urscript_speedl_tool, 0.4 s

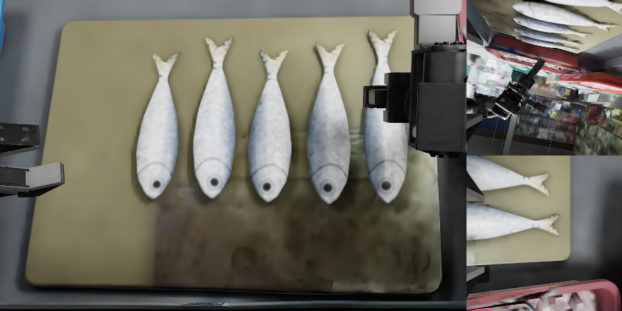R 142 723 299, 2 92 40, 100 0 -5, 68. L -269 621 203, 98 7 20, 3 -97 22, 72. Camera 1624, -10 95 30, 99 10 0

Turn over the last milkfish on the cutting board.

speedl(in_tool([0.008, 0.010, -0.019, 0.00, 0.00, 0.00]), a=5) # right
rq_move(93) # right
speedl(in_tool([0.000, -0.001, 0.000, 0.00, 0.00, 0.00]), a=5) # left
rq_move(81) # left
